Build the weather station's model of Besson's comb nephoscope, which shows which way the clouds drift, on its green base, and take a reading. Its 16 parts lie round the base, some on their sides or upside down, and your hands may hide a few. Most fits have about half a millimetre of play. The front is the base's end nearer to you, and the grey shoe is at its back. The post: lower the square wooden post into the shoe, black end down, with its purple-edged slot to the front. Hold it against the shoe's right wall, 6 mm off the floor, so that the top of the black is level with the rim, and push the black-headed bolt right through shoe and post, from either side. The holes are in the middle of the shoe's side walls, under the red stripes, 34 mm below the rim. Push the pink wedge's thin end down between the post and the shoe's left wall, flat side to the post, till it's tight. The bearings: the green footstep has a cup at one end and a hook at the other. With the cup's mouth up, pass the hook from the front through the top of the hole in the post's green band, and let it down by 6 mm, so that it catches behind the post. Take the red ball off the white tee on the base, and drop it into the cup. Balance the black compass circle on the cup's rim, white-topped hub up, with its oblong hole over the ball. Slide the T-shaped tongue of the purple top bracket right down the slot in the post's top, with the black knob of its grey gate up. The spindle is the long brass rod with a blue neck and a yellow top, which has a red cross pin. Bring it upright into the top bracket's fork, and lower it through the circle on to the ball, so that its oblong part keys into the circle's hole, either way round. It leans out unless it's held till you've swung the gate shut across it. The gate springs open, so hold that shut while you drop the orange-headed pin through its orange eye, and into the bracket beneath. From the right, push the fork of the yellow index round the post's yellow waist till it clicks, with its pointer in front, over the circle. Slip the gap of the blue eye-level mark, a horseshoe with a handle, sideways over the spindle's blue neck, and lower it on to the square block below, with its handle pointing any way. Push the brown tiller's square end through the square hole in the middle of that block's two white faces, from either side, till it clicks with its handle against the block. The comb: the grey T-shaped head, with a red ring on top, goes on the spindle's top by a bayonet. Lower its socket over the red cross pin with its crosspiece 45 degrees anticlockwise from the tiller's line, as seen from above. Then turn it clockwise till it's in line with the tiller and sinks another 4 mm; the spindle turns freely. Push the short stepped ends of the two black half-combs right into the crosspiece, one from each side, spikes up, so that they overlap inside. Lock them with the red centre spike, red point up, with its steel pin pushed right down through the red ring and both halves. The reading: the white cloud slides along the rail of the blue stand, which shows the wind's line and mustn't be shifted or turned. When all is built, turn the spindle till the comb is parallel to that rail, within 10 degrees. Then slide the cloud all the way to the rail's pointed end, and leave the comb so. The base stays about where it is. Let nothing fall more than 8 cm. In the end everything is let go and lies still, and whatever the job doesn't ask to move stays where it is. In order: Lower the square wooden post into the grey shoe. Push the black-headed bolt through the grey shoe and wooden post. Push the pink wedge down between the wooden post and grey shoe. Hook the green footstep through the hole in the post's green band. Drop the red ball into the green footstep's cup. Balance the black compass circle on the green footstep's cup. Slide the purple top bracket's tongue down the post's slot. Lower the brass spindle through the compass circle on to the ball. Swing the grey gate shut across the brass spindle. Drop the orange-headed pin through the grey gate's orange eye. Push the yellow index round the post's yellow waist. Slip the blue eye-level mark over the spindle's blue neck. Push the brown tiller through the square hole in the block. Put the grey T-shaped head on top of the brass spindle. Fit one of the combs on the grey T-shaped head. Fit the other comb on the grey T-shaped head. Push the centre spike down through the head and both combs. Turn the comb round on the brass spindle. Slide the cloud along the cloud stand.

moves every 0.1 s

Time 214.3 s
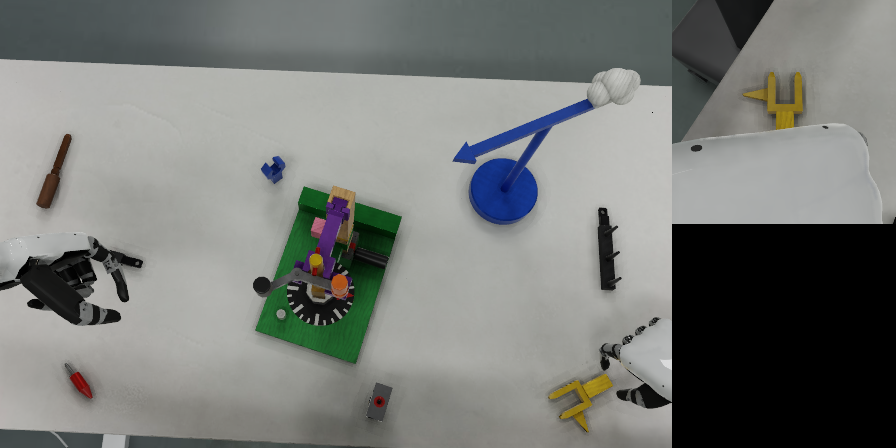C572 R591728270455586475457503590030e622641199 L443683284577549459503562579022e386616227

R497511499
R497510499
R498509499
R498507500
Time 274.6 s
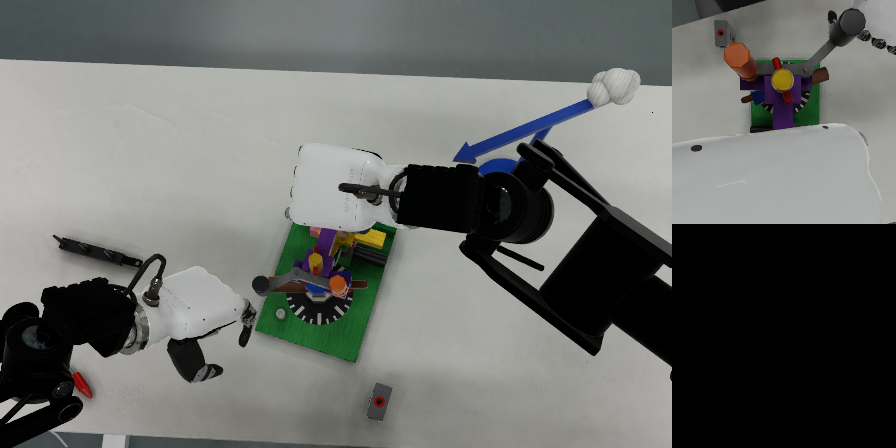C572 R499678308495598479405502533024e580623256 L470702275529584454559522577034e397612243

L505507495502510503500
L506507495502510503500
L506507495502510503500
L506508495502510503500
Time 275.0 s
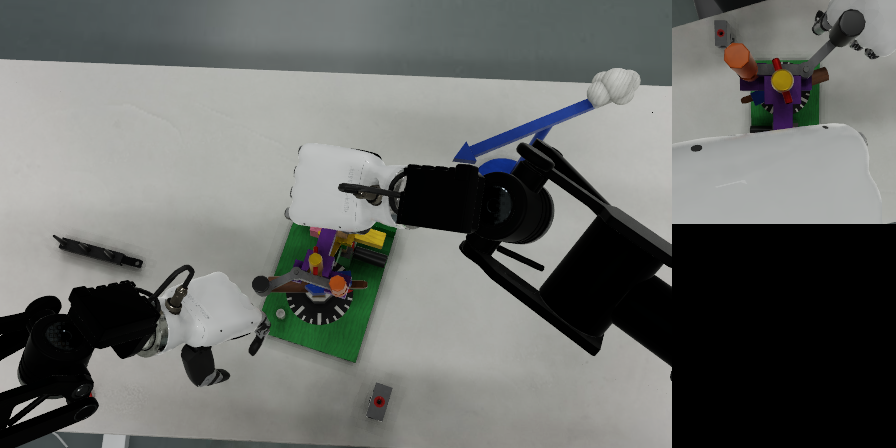C572 R499678308495598479405502533024e580623256 L472704274520586453568522570034e400612246

Re498494499 L506508494502510503500
Re498494499 L506508494502510503500
R499498501 L506508495502510503500
L506508495502511502500
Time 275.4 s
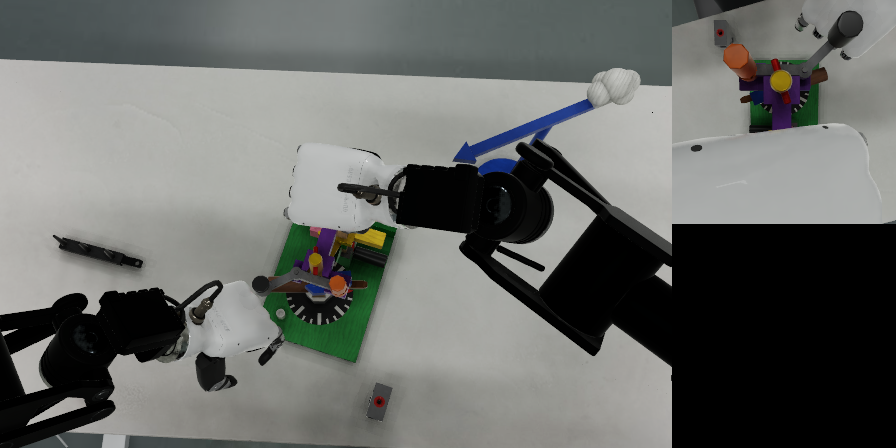C572 R499678308494598479405502532024e579622256 L475707271508589455577523559034e405612251

L506508495502511502500
L506508495502510502500
L507508494502510502500
L507508494503510502500
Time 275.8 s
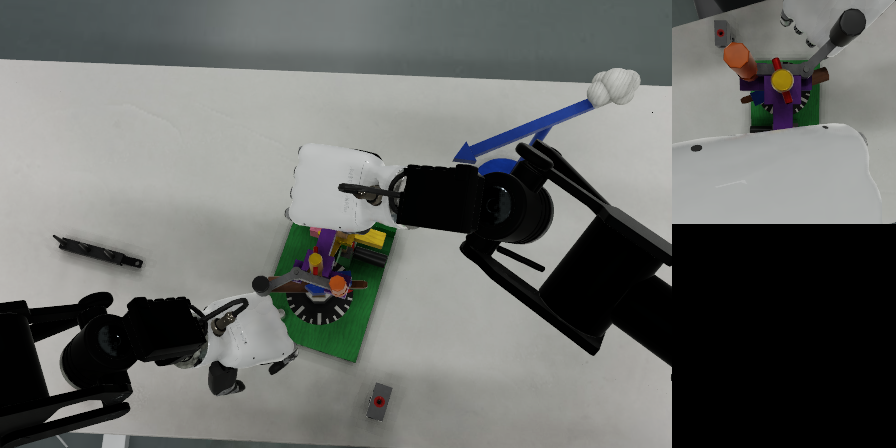C572 R499678308495598479405502533024e579622256 L478710270499590457585523548034e409613254

L508508494503510501500e507507508
L508508494502510501500e507508508
L508509494502511501500
R499494498 L508508495503511501500
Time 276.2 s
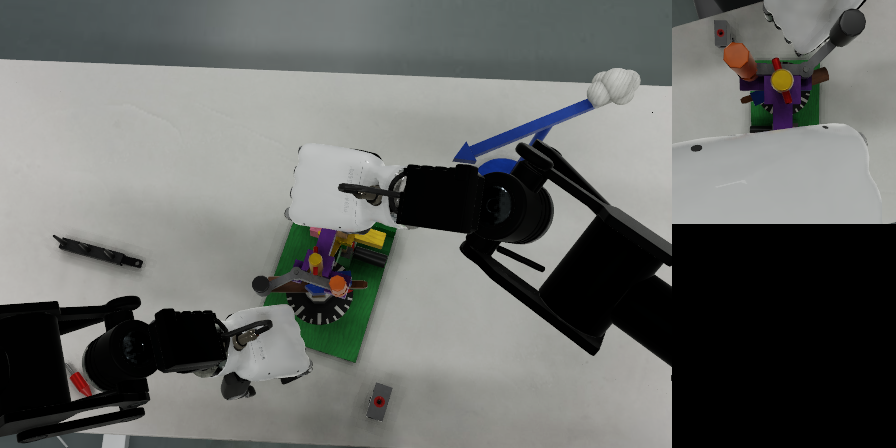C572 R499678307495598479405502533024e579621256 L481713268492592462591522535034e412615257

R499488497e498489497 L508508495503510501500
R500483496e499486495 L509508495502510500500
R501480497 L510508495502510500500
R510482495 L510507495503510500500
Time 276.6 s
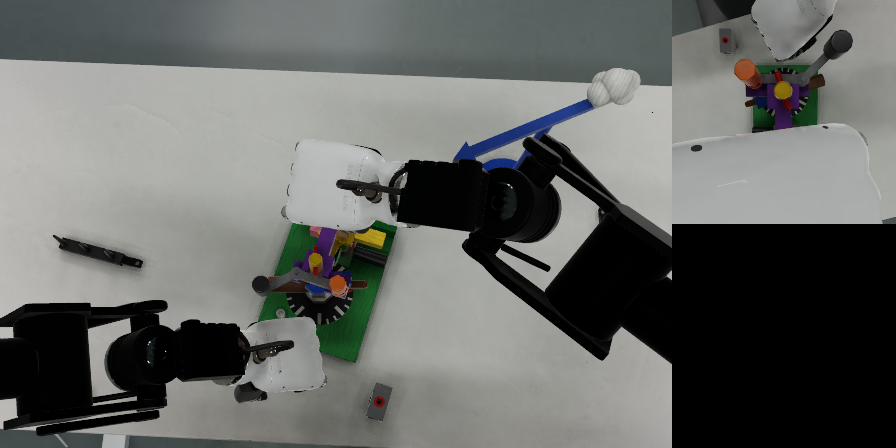C572 R499672306495598478405502532024e580617253 L485716266487594468595521523034e417616260

R520483494502501502500 L511506495503511499500
R538488493503503503500 L511506496503510499500
R552494492503505503500 L511507496504510499500
R561502490502507502500 L512506496504510498500
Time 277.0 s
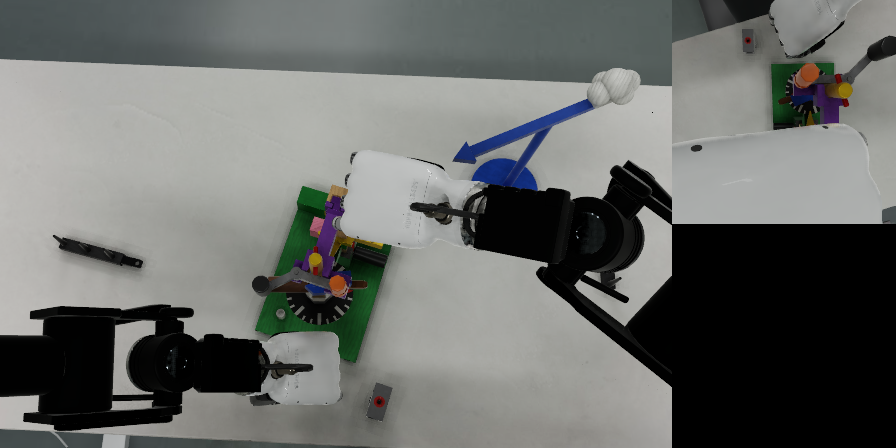C572 R511668302491598482406498534024e592615247 L489718265484595474598519511034e421618262

R564507488501508501500 L513506497504509498500
R564510484500509500500 L514505497504509498500
R563512481500510500500 L514504497504510497500
R561512478499510499500 L514504498504509497500
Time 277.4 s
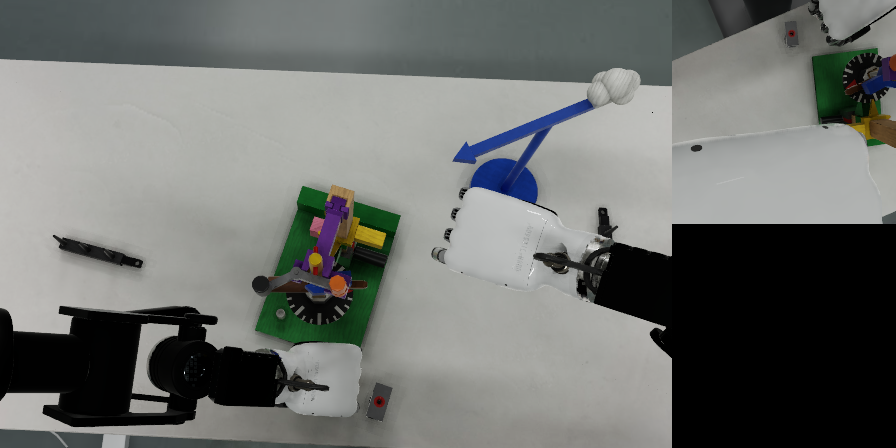C572 R539673293490598484411498546024e610617227 L496719264485598483599514497034e425620264

R560512475498511498500 L514504499504509497500
R558511471498513498500 L515502500505509496500
R557510469498514498500 L515502499505508496500
R545506475499511498500 L516501500505508496500
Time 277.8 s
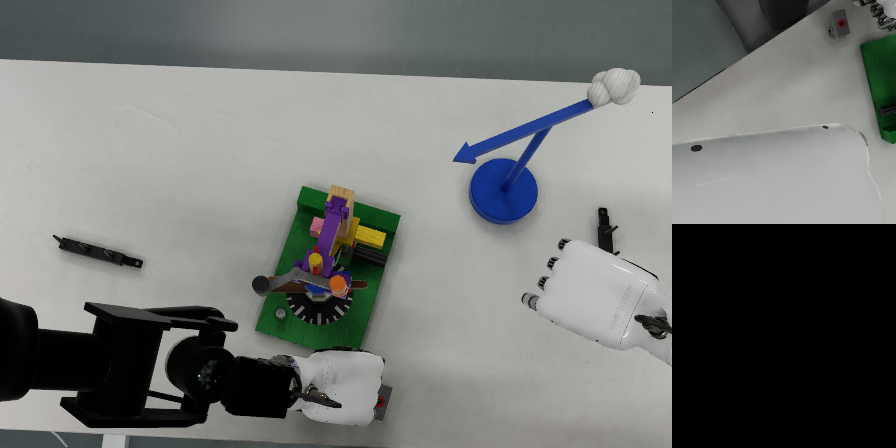C572 R560678281490598482420503559024e618620207 L502720264490599492598509485034e429622266

R533503481499509498500 L517501502505508496500
R517501490499505499500 L510501501503504497500
R506500497 L503501499
hold
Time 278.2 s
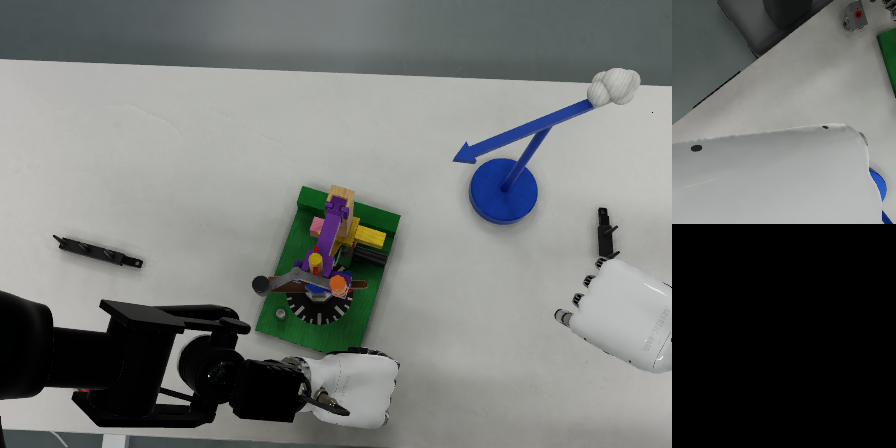C572 R567678277491598482423504564024e619622199 L506720264493600496598506481034e431623266

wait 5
R510502493500503499500 L507499501503503498500
R521503487500506498500 L514498502505506496500
R521502488500507499500 L517497504506507495500
R517501490500506499500 L517496507507506495500
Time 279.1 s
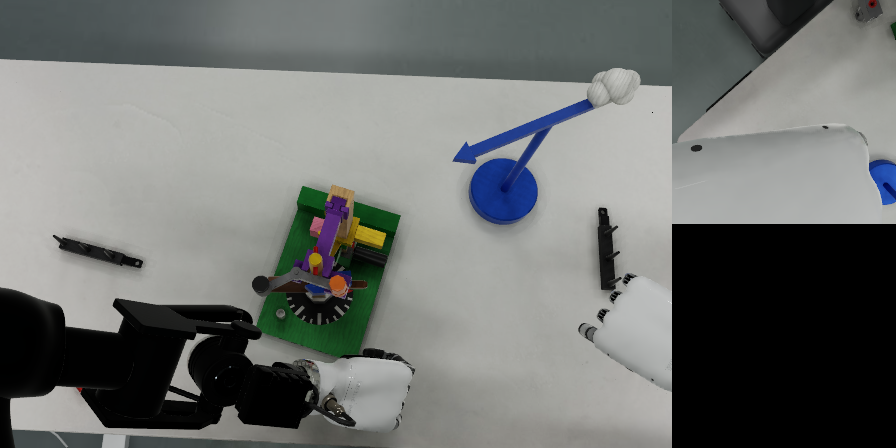C572 R572679274491598483427506569024e619623192 L510719265498600503597503474034e433624267

R515502490500506499500 L515496507506505495500
R514501491500506499500 L513497506505504496500
R509500495500503499500 L507498504503502498500
R503500499 L502499501
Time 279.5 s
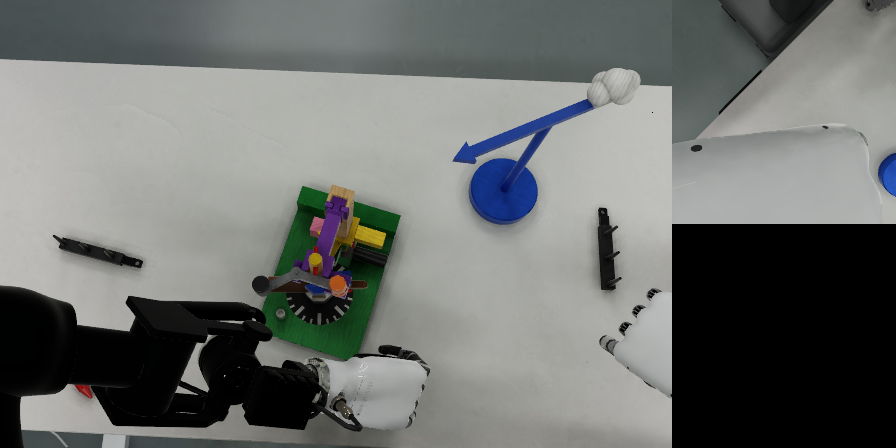C572 R577680270492598483432507573024e619624186 L515717267504599509595499468034e435625267

hold
hold
L500504495
L500507489
L498512483
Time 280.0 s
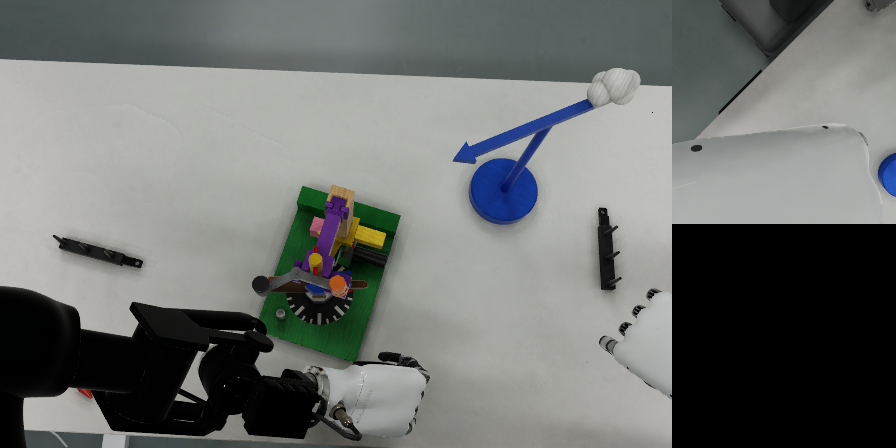C572 R577680270492598483432507573024e619624186 L515719264504599510595499469034e435626268

L498514482
L499515487
L499515492
L499513498
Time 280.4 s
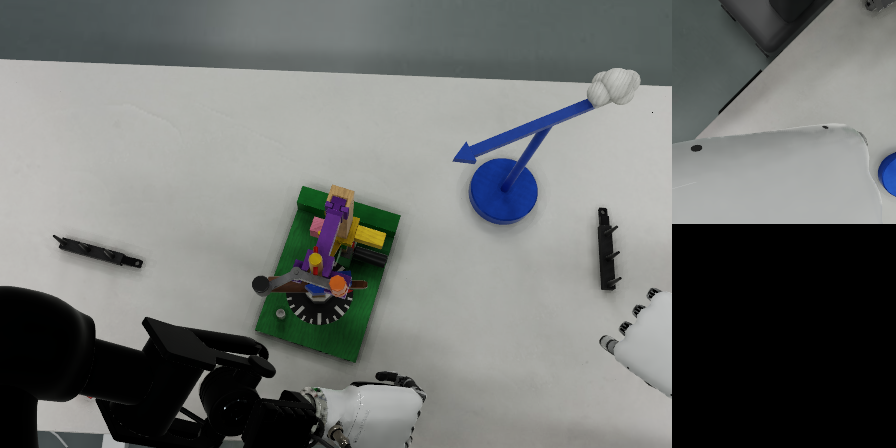C572 R578680270492598483432507573024e619624186 L515725260504599510595499468034e436630268

L500512500
L500510501
L500508500
L500505500
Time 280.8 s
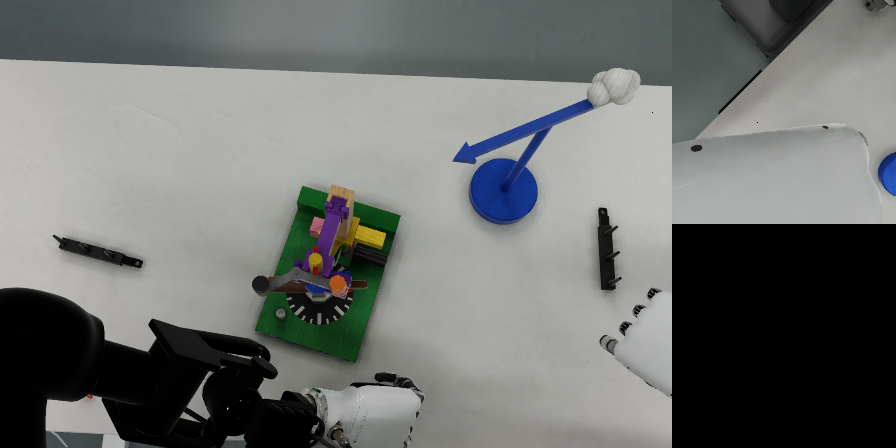C572 R578680270492598483432507573024e619624186 L515728260504599510595499469034e437633269

hold
hold
hold
hold
L500500500499500500462
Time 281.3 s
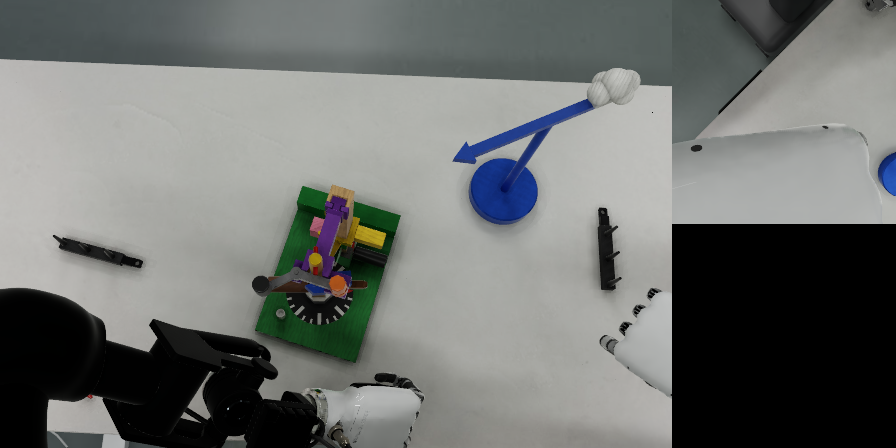C572 R578680270492598483432507573024e619624186 L515729260504599509595499468028e437634269

L500500500499500500462
L500500500500500500485
L500500500500500500485
L500500500500500501485
hold
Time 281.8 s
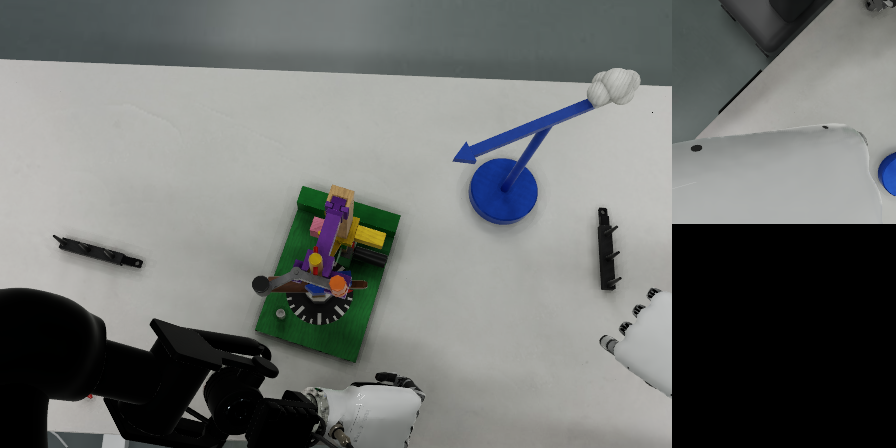C572 R578680270492598483432507573024e619624186 L515729260504599509595499469021e438633269

hold
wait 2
R488496502497499504512
R477491505494499507512
R475491505493498507507
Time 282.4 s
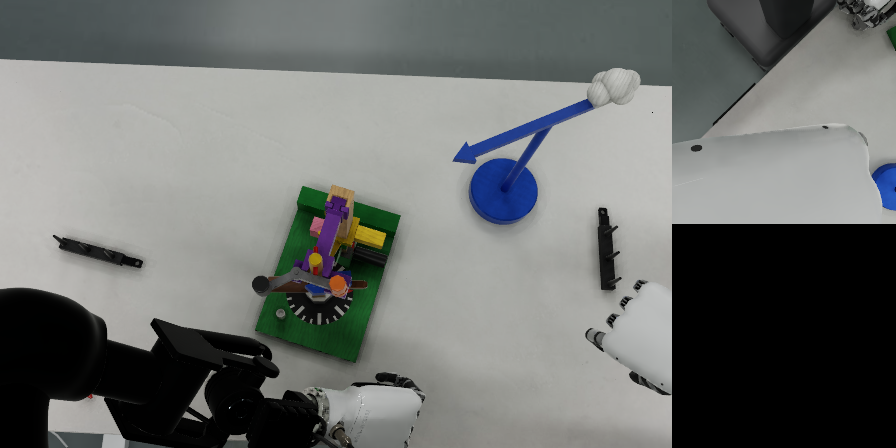C572 R572677271485596477431506572032e619623191 L515729260504600509595500468021e438633269

R476492503493498506500
R476492502493498506500 L500494500
R476492503494498506500 L499489500
R466489503489499509500 L501483501
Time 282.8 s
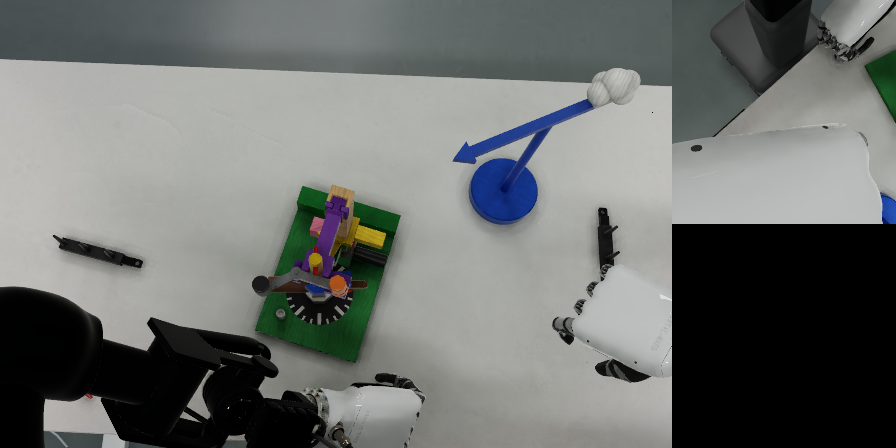C572 R561674273475591467430506571032e619621201 L515726260503600509595500468021e437631268

R455485502484499512500 L501481501
R451484502483498511500 L500475501501501497490
R450484501483499510500 L498471501501502495490
R459487500486499507500 L496460501503504492490
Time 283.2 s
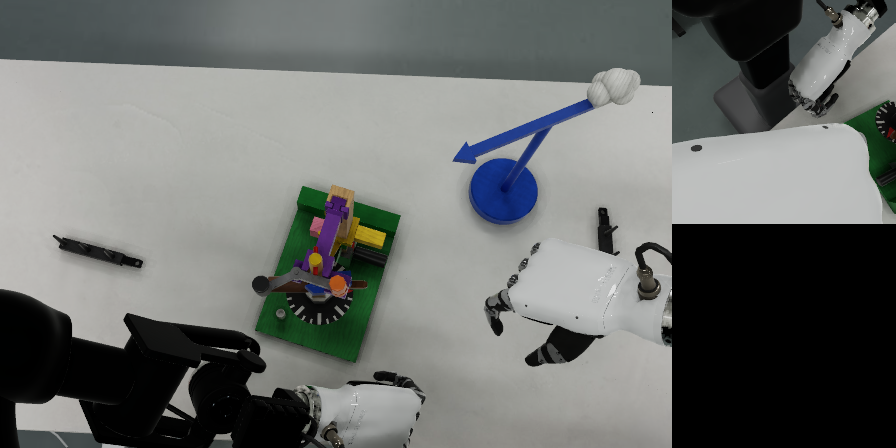C572 R542667274460574447428511569032e615618217 L514715259508599509594496466021e431624266

R470491500489499504500 L494450502504506489490
R474491500491499504500 L492442504506506487490
R473491499491499505500 L490438506507506486490
R462487498487500506500 L487438505509506487490
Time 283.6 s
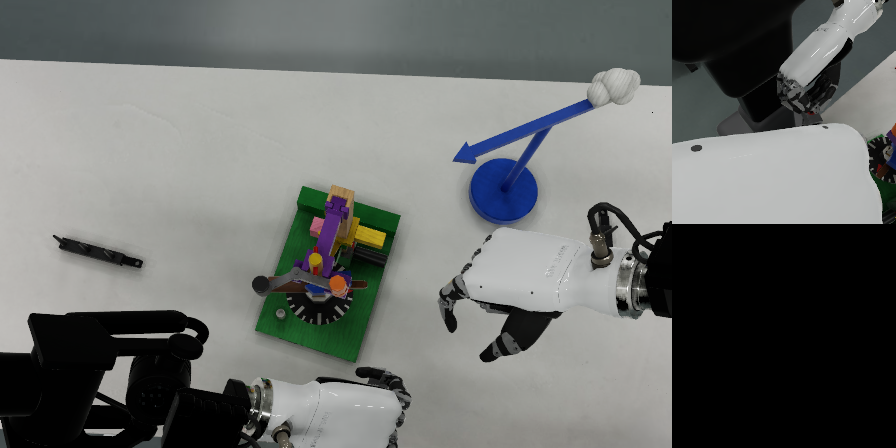C572 R530663275453561436428515567032e609616227 L510691260527595515588482455021e416613258

R451483496483500507500 L484439507510506487490
R448484493483498506500 L482441506511507488490
R450486491483497505500 L480443507512506490490
R459490491486497503500 L484453504510505492490e467506467
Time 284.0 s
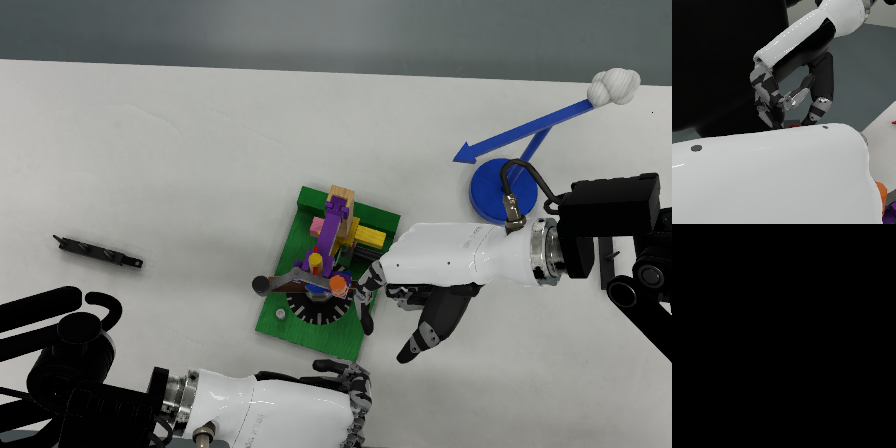C572 R510656273448538423425523562032e600614240 L503668261543587524579477443021e401607244

R468494492490498502500 L487463504508503493490e473513475
R484497495495499501500 L493480503504501495490
R496500498 L498493503
hold
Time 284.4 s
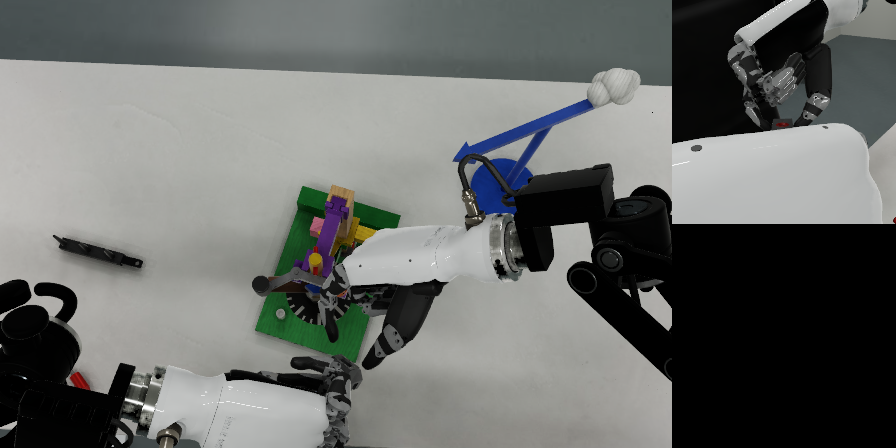C572 R504655272449532420424526560032e595614243 L501661261548583527576475440021e395610239

hold
hold
R497502495500499501500
R494504490
R494505488
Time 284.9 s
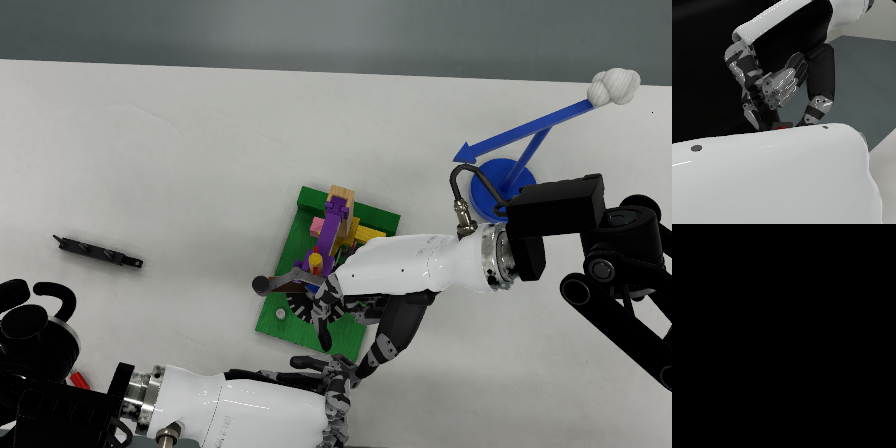C572 R502656269449532420423525559032e595614243 L501661262548583527576475440021e395610238

R496505490
R496503492
R497502493
R498501496
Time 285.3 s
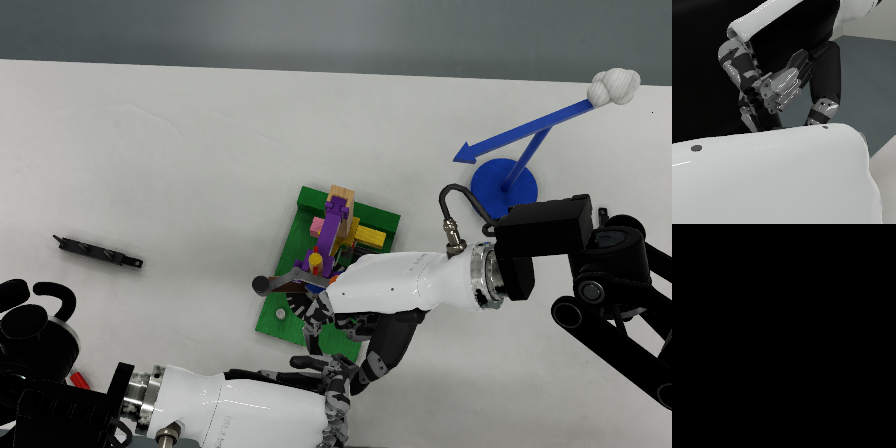C572 R501657266449532420423526559032e595613243 L501661262548583527576475440021e395610238

hold
hold
hold
R500500500501500501464
